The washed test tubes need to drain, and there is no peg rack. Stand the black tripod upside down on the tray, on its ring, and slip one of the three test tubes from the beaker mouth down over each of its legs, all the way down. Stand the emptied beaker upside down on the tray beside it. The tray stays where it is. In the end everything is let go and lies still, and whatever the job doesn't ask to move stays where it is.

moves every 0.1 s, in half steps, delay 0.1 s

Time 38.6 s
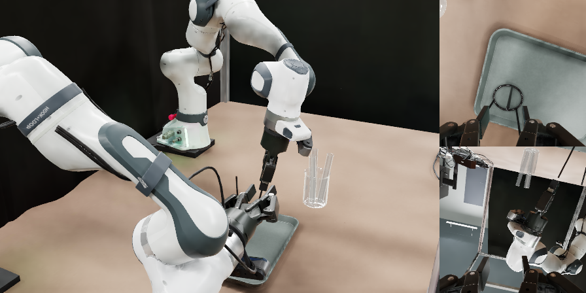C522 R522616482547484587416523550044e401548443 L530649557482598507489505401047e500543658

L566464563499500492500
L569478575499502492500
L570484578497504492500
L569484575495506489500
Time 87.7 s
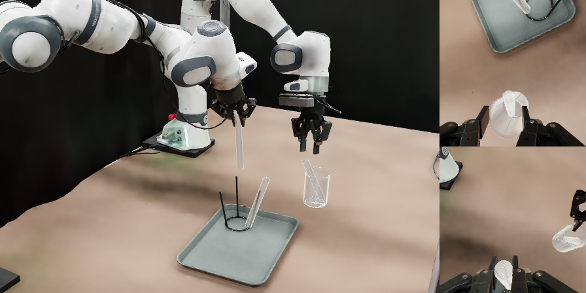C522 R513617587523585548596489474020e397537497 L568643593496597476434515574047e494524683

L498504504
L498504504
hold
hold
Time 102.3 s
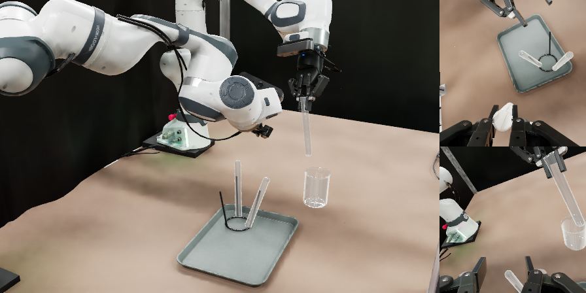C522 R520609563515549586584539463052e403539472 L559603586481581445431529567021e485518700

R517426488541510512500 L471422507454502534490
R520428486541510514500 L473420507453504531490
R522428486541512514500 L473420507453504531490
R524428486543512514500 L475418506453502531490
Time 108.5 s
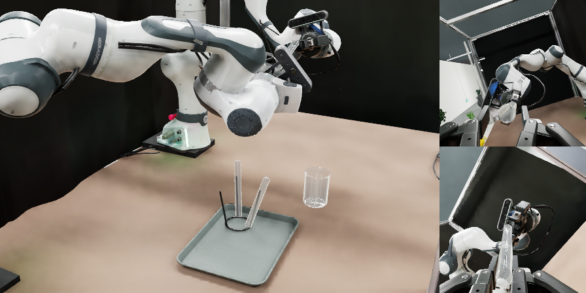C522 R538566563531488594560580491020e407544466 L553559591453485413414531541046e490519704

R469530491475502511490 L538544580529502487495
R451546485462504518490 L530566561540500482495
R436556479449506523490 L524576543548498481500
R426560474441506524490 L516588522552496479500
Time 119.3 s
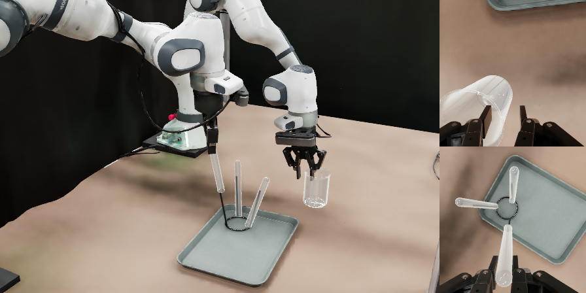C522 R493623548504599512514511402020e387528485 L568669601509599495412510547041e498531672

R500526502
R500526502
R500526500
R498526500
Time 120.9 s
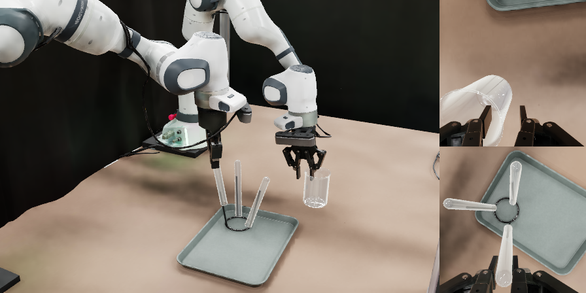C522 R495634550504599512516511402020e393531485 L568669601509599495412510547041e498531672

R498526502
R498524502
R496524500
R496524500
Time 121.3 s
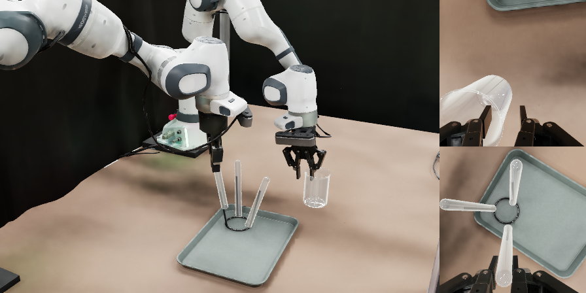C522 R495637550504599512516511402020e394532485 L568669601509599495412510547041e498531672

R496524500496506500490
R498526502496506500490
R498526502
R498526504
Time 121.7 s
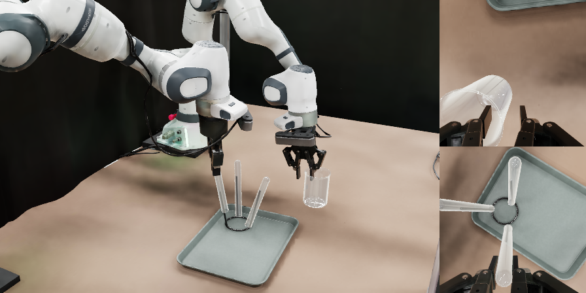C522 R496640550504599511516510402020e396533486 L568669601509599495412510547041e498531672

R500524502
R500524502
R500524502
R500524502
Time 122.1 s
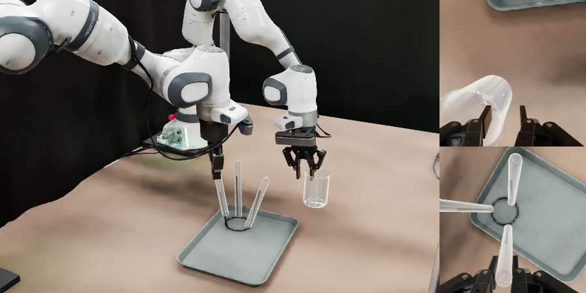C522 R496643551504599511516510402020e397534486 L568669601509599495412510547041e498531672

R500522502
R500522502
R500522502
R500522502
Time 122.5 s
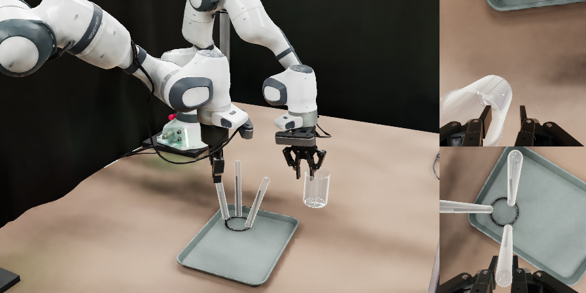C522 R496646551504599511516510402020e398535486 L568669601509599495412510547041e498531672

R500524502
R500524502
R502524502
R502524504
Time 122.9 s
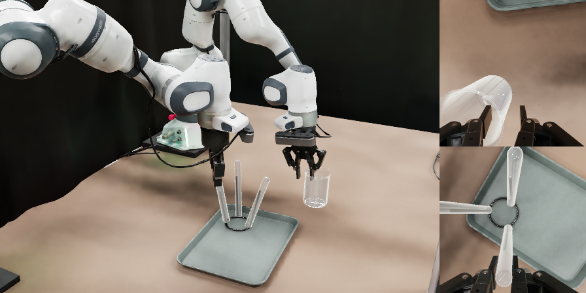C522 R497649551504599511516510402020e400536486 L568669601509599495412510547041e498531672

R502522504
R502522504
R502520504
R502520504
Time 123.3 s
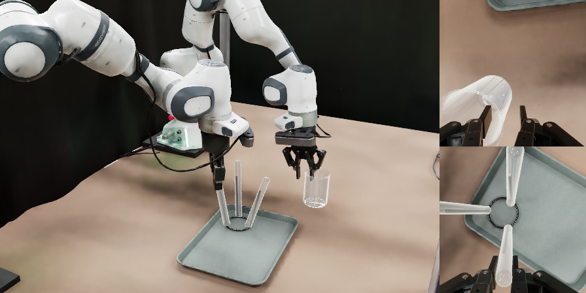C522 R497652551504599510516510402020e401538487 L568669601509599495412510547041e498531672

R502518504
R504518504
R504516502
R504516502
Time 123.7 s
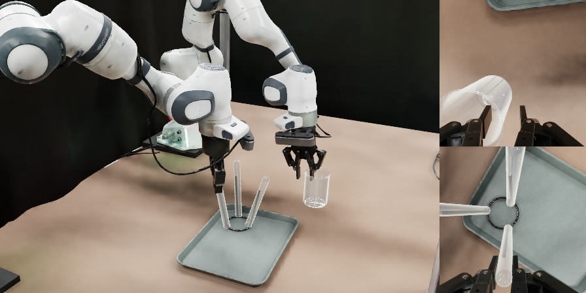C522 R497653552504599510516510402020e402538487 L568669601509599495412510547041e498531672

R504516502
R504516502
R504516502
R504516502
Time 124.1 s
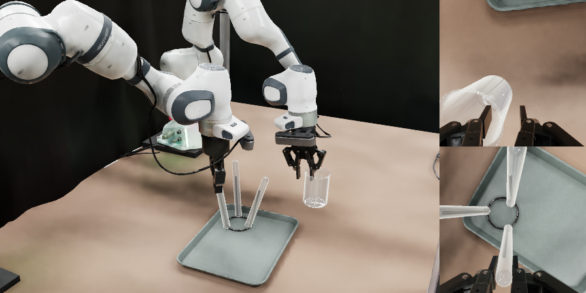C522 R497653552504599510515509402020e402538487 L568669601509599495412511547041e498531672

R500500500500500500490
hold
hold
hold
R500500500500500500532 L500500500500500500460
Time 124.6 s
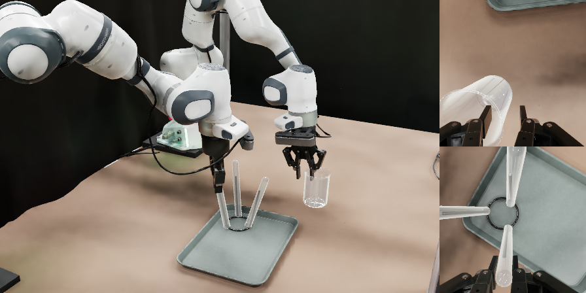C522 R497653552504599510515509402020e402538487 L568669601509599495412511547041e498531672

R500500500500500500532 L500500500500500500460
R500500500500500500532 L500500500500500500462
R500500500500500500522 L500500500500500500478
R500498500500500500510 L500500500500500500493
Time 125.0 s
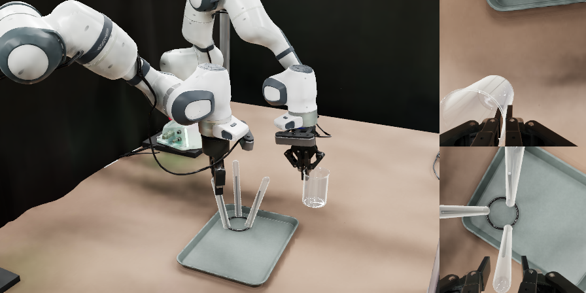C522 R497654552504599510515509402052e402538487 L568669601509599495412511547008e498531672

L500500500500500500493
L500500500500500500493
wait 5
R498476498 L500482500
R496454496 L500464500
R497428492504502500500 L498436498498500502493
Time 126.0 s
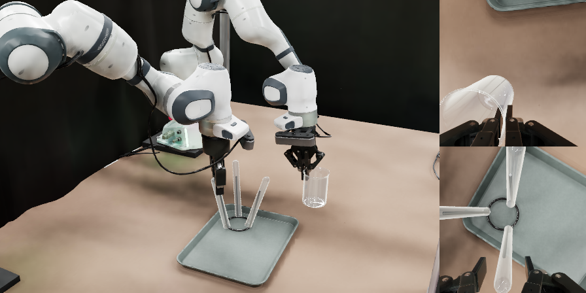C522 R498652553505599510516510402052e401538487 L568669600509599495412511547008e498531673

R491408485506502501500 L498412498
R496398479518504500536 L489400487483498510493
R498398476532506499536 L481400474470496519493
R511408467543508496534 L473406467461494526493
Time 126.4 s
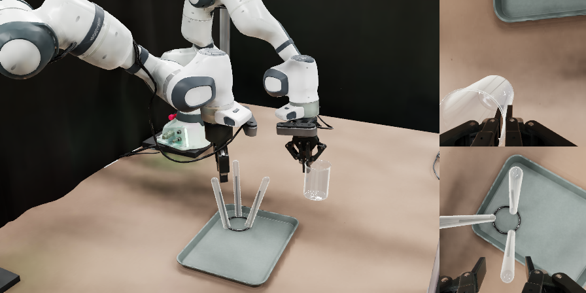C522 R501639552508598517513516402066e398535484 L567658597506599488412511545008e496528677

R522424458547508495521 L469414467457494530493
R531436455549508493509 L467420464457494530493
R535442457549510491500 L466420462455494530493
R538442464549510491500 L464420460455494530493
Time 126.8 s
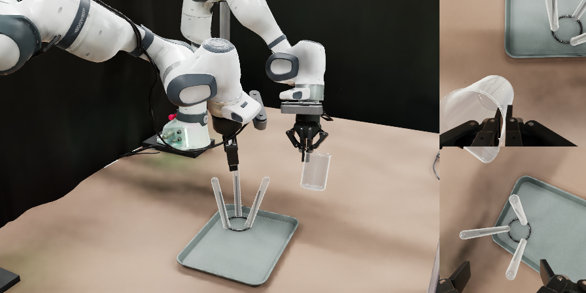C522 R509627546512591541509540409087e395532477 L564647590493594465409508540008e495525683

R538440466547510491500 L464418458455494530493
R539440470547510491500 L466416456455494530493
R545440472549510489500 L466412454455494530493
R551440475551510489500 L469410453453494529493
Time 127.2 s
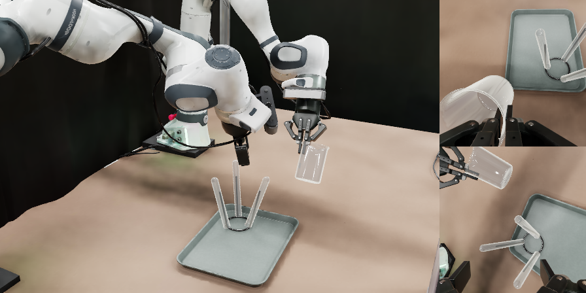C522 R516618540519578560507560420087e394532470 L559637583482581445406503535008e494523687

R557440476553510489500 L471410451453494529493
R563438476553510489500 L473410449451494529493
R567436477556510488500 L475410449451494529493
R569432477558508488500 L475410449451494529493
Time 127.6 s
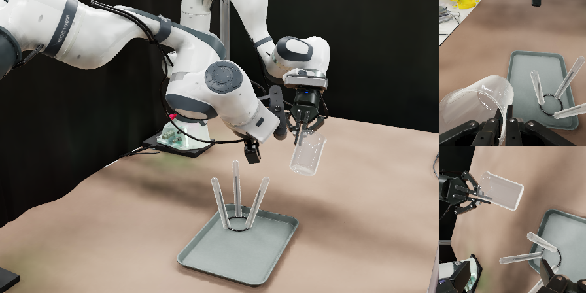C522 R524609534527561574506576435087e395534463 L554626575473562426405497532008e494523689

R567430479558508488500 L477410449451494529493
R567428477558508488500 L477410449453494529493
R569426477560508488500 L477412451453494529493
R569426477560508488500 L477416451453494529493
